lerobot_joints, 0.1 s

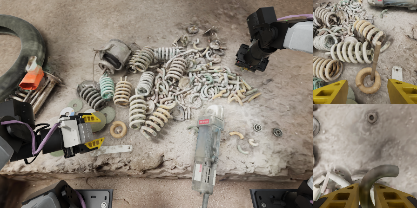R joints 10 120 88 -40 11 35, 466 -259 59, 34 -13 -93, -45 -89 -4, 15. L joints 24 62 29 -56 60 107, 186 237 124, 37 -79 -50, -93 -26 -27, 44. Camera 40 77 582, 45 0 -89, 0 -100 0
{"right_j1.pos": 9.8, "right_j2.pos": 120.0, "right_j3.pos": 88.4, "right_j4.pos": -39.7, "right_j5.pos": 10.9, "right_j6.pos": 35.3, "right_grip.pos": 16, "left_j1.pos": 24.2, "left_j2.pos": 62.2, "left_j3.pos": 29.2, "left_j4.pos": -55.6, "left_j5.pos": 60.0, "left_j6.pos": 106.6, "left_grip.pos": 47}

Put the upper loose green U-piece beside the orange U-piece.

{"right_j1.pos": 11.2, "right_j2.pos": 106.6, "right_j3.pos": 74.9, "right_j4.pos": -32.1, "right_j5.pos": 9.7, "right_j6.pos": 29.2, "right_grip.pos": 0, "left_j1.pos": 24.2, "left_j2.pos": 62.2, "left_j3.pos": 29.2, "left_j4.pos": -55.6, "left_j5.pos": 60.0, "left_j6.pos": 106.6, "left_grip.pos": 47}
